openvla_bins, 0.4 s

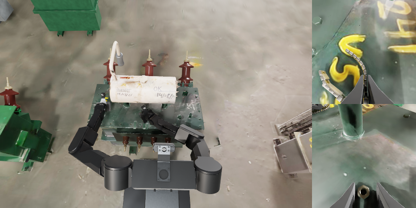R -118 70 1376, -65 -26 72, 69 -60 41, 30. L -394 5 1394, -3 -17 98, 100 3 4, 6. Camera 1251, 2 -47 -88

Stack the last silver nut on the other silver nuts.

128 128 128 128 128 128 75 128 126 126 130 129 130 60
